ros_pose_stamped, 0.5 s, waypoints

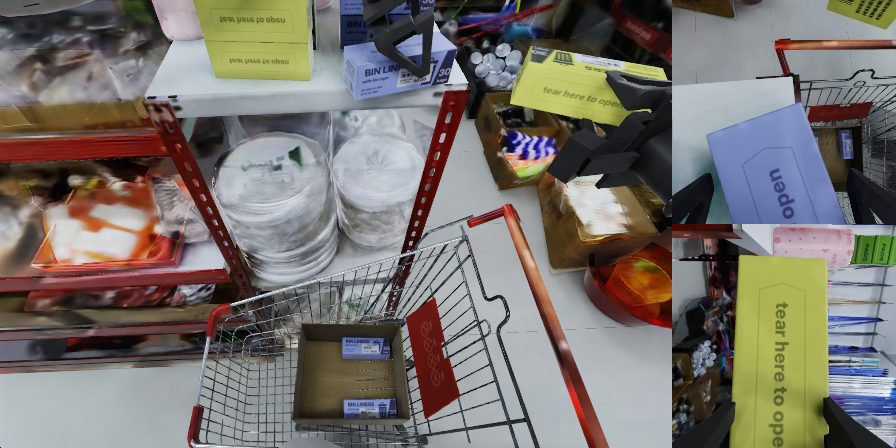R 560 -79 39, 87 49 -1, 1 0 100, 46. L 594 142 37, 18 -50 -85, -94 -34 0, 82. Base. Head 21 53. Camera 134 79 254, 56 22 -80, 36 -93 -1
right_pose: {position: {x: 0.5599, y: -0.0791, z: 0.0393}, orientation: {x: 0.361, y: 0.613, z: 0.609, w: 0.351}}
right_gripper: {position: 0.0465}
left_pose: {position: {x: 0.5942, y: 0.1425, z: 0.0374}, orientation: {x: 0.786, y: -0.553, z: 0.226, w: 0.160}}
left_gripper: {position: 0.0820}
base: {forward: 0.0000, left: 0.0000, turn_left: 0.000}
head: {pan: 0.370, tilt: 0.917}

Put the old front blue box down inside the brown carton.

right_pose: {position: {x: 0.5599, y: -0.0791, z: 0.0392}, orientation: {x: 0.361, y: 0.613, z: 0.609, w: 0.351}}
right_gripper: {position: 0.0285}
left_pose: {position: {x: 0.5941, y: 0.1412, z: 0.0368}, orientation: {x: 0.782, y: -0.555, z: 0.229, w: 0.163}}
left_gripper: {position: 0.0286}
base: {forward: -0.0001, left: 0.0000, turn_left: 0.001}
